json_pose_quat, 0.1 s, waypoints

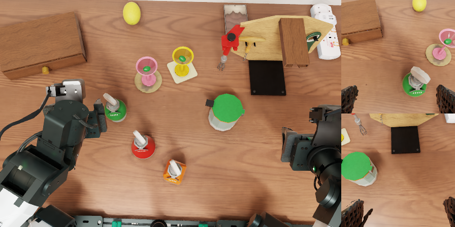R 220 -308 259, 71 1 -71, 2 -100 0, 79. L 283 185 228, 79 6 -61, 7 -100 0, 80. Camera 47 -26 869, 32 1 -95, 3 -100 0
{"right": {"position": [0.220, -0.308, 0.259], "rotation": [0.002, -0.924, -0.010, -0.383], "gripper": 0.079}, "left": {"position": [0.283, 0.185, 0.228], "rotation": [0.018, -0.898, -0.033, -0.439], "gripper": 0.080}}

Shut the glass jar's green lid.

{"right": {"position": [0.221, -0.307, 0.259], "rotation": [0.006, -0.925, -0.010, -0.379], "gripper": 0.080}, "left": {"position": [0.268, 0.218, 0.236], "rotation": [0.006, -0.910, -0.005, -0.413]}}
